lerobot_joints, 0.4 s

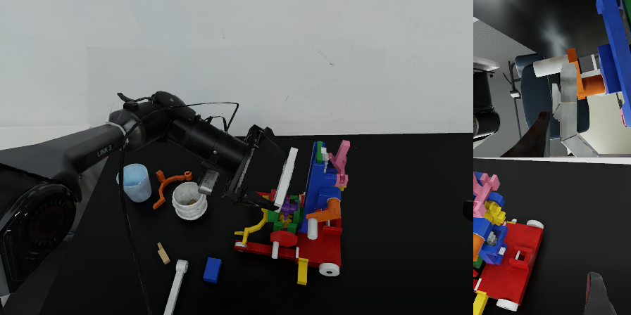R joints 0 38 -36 4 42 -5, 223 -286 302, 76 3 -65, 4 -100 0, 39. L joints -19 119 -90 -63 74 -60, 337 -29 233, -21 -84 -51, 92 -34 19, 92. Camera 20 25 635, 68 3 -73, -1 -100 -4
{"right_j1.pos": 0.0, "right_j2.pos": 37.7, "right_j3.pos": -35.9, "right_j4.pos": 3.9, "right_j5.pos": 41.9, "right_j6.pos": -5.0, "right_grip.pos": 39, "left_j1.pos": -19.2, "left_j2.pos": 118.8, "left_j3.pos": -90.0, "left_j4.pos": -63.3, "left_j5.pos": 73.7, "left_j6.pos": -59.9, "left_grip.pos": 91}

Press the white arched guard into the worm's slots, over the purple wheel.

{"right_j1.pos": 0.0, "right_j2.pos": 37.7, "right_j3.pos": -35.9, "right_j4.pos": 3.9, "right_j5.pos": 41.9, "right_j6.pos": -5.0, "right_grip.pos": 39, "left_j1.pos": -18.5, "left_j2.pos": 130.0, "left_j3.pos": -92.4, "left_j4.pos": -73.8, "left_j5.pos": 73.3, "left_j6.pos": -56.5, "left_grip.pos": 51}
